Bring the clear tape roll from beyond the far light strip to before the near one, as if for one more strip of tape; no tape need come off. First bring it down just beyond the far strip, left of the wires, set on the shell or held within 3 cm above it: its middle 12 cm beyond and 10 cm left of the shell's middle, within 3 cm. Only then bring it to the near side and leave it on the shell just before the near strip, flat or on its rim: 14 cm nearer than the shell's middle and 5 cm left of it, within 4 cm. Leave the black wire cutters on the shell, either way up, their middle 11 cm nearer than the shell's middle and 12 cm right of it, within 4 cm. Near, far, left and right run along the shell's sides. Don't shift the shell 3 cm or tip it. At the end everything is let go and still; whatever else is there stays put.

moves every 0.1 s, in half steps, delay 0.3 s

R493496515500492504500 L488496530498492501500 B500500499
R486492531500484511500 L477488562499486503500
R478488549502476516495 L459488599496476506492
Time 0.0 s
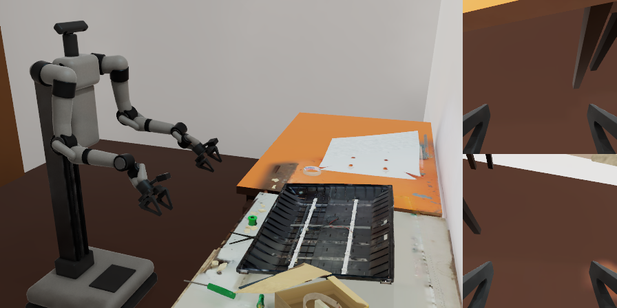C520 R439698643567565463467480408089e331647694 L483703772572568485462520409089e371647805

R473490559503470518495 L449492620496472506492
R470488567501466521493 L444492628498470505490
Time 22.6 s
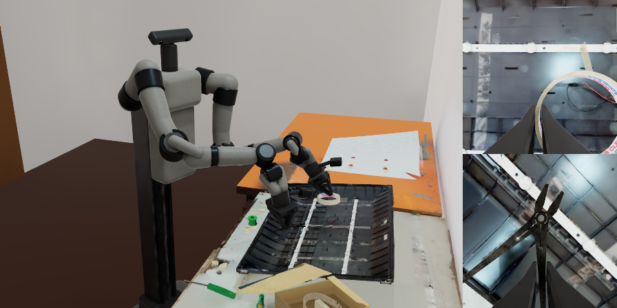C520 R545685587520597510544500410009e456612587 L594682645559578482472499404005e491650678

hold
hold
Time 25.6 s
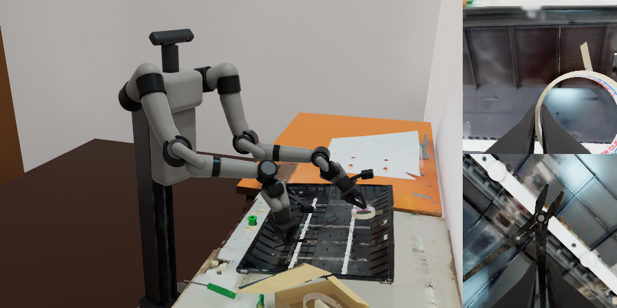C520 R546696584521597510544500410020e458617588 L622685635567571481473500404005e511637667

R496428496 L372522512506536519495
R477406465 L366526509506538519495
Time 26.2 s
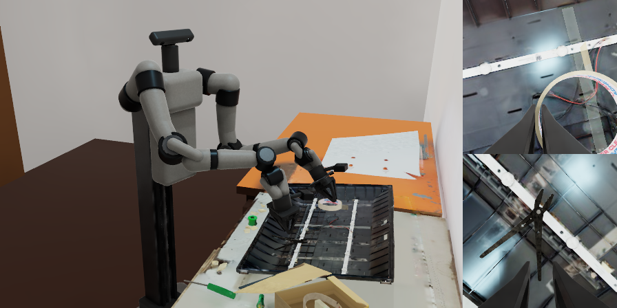C520 R544680579523597511545499411021e452610580 L588683634546581463444494418005e496650688

R488492492 L413538504503526513495
R502496509 L437552505502514509495
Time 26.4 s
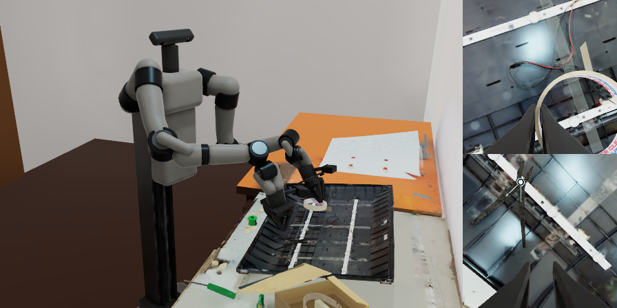C520 R536677570521597509544499410021e447606575 L576684635536583458435491425005e494651695

R504496510 L457556503500506503495
R504496510 L473548500
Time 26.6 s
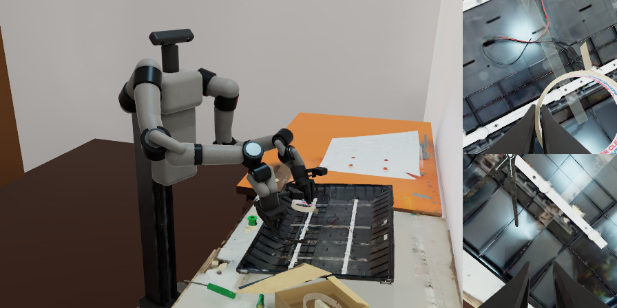C520 R534677567520598508543499410021e445605574 L568687635529585456429489431005e492652701

R504496510 L482538500
R504496507 L493520501503500500516
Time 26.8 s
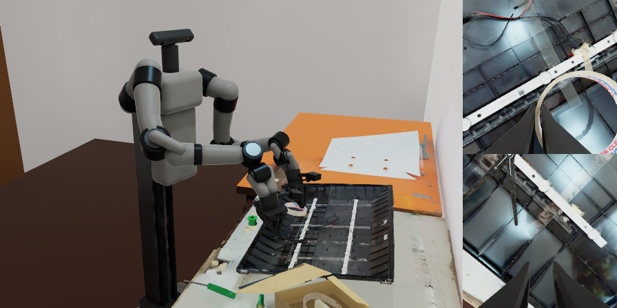C520 R534677567520598508543499410021e444605574 L564692635527585455427487433005e489652704

R501498504 L495508497501500499516
L497502497500500500513
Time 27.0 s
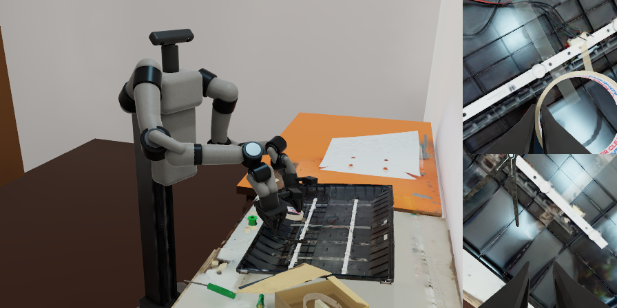C520 R534676568520598509543500410021e445605574 L562695636526585455427487433005e487653705

L497502497e503498503
L496502496
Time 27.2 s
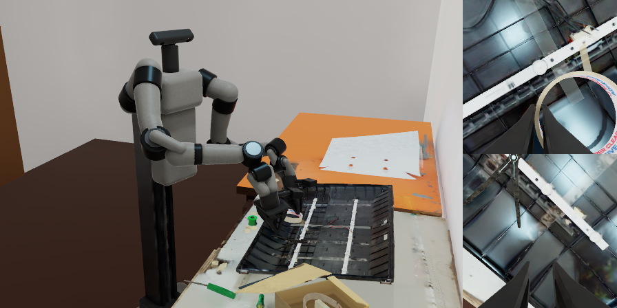C520 R534676568520598509543500410021e445605574 L562696636526585455426488433018e486653705

L497502497
hold
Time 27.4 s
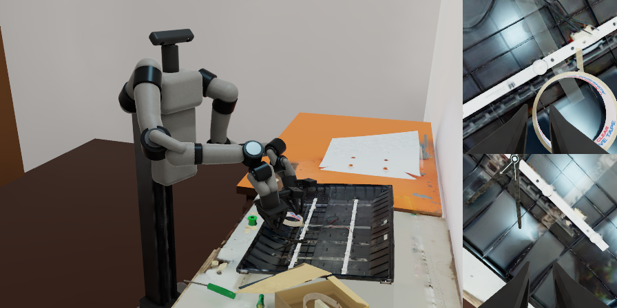C520 R534676568520597510544500410021e445605574 L562696636526585455427487433019e486653705

hold
hold
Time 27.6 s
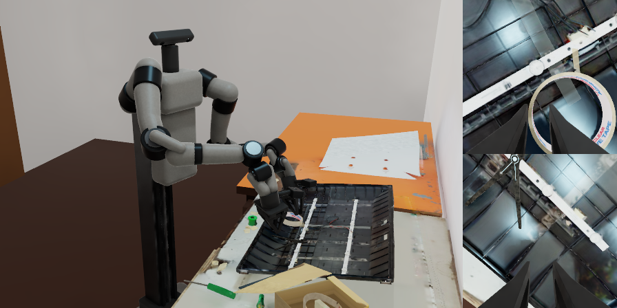C520 R534676568520597510544500410021e445605574 L561696635526585455427487433019e486653705

hold
hold
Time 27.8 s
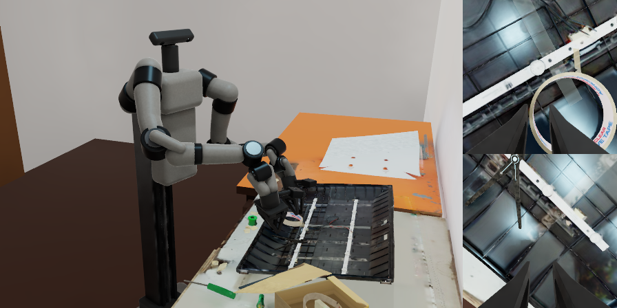C520 R534676568520597510544500410021e445605574 L561696635526585455427487433019e486653705

L500472500
L500440500
L501416528
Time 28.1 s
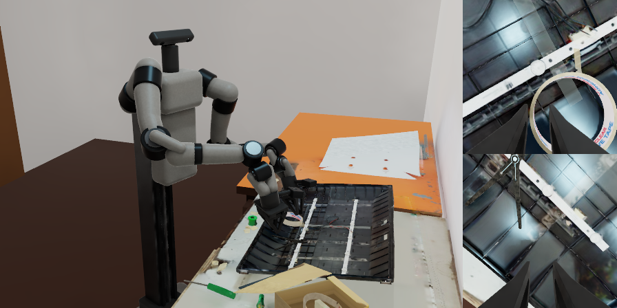C520 R534676568520597510544500410021e445605574 L562696635527585455427487433019e487653705

L510402553
L506428570
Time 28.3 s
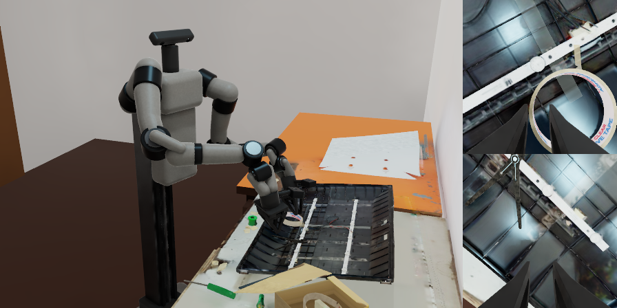C520 R534676568520597510544500410021e445605574 L559694636524587456427487433019e487652705

L495452558
L491484538
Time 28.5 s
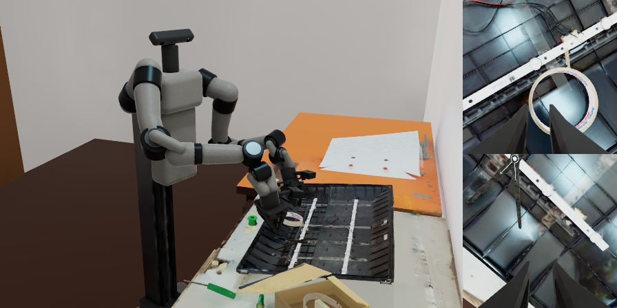C520 R534676568520597510543500410021e445605574 L562683641527586456427488433019e489651708

L496496520
L494500502
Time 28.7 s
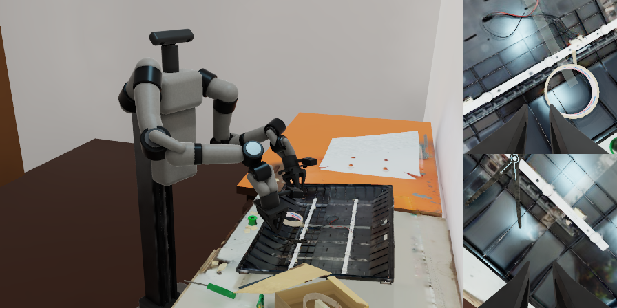C520 R534676568520597510543500410021e445605574 L562677646526585453426486434019e491649713

L494500500
L494498500
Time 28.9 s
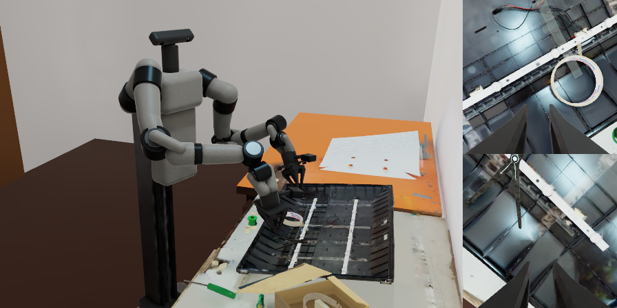C520 R534676568520597510544500410021e445605574 L562677649527585455427488433019e491649716

L494498500
hold
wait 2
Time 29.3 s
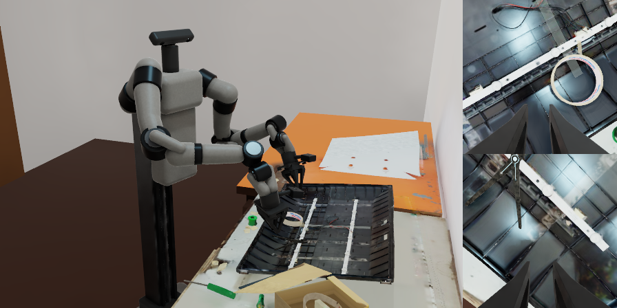C520 R534676568520597510544500410021e445605574 L562677649527585455427488433019e491649716

hold
hold
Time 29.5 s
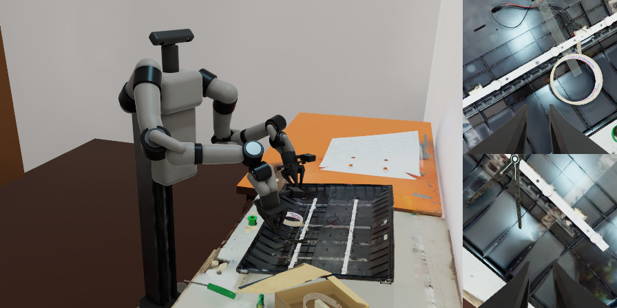C520 R534676568520597510544500410021e445605574 L562677649527586456427488433019e491649716

hold
hold
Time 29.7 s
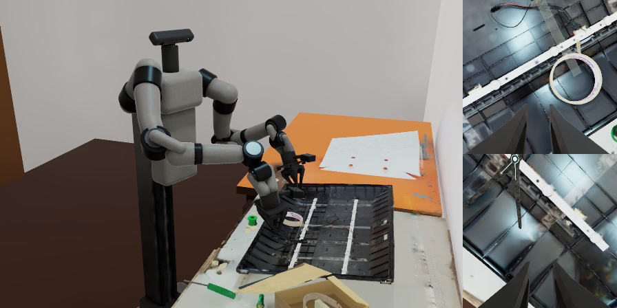C520 R534676568520597510544500410021e445605574 L562677649526586455427488433019e491649716

hold
hold
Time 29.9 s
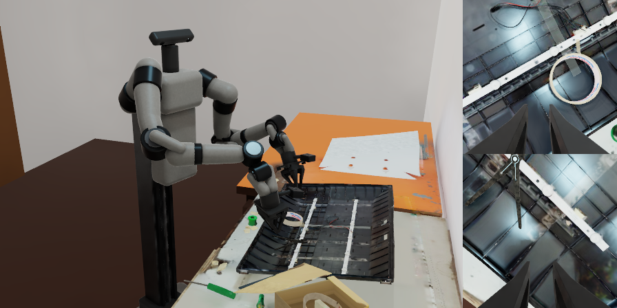C520 R534676568520597510544500410021e445605574 L562677649526586455427488433019e491649716

hold
hold
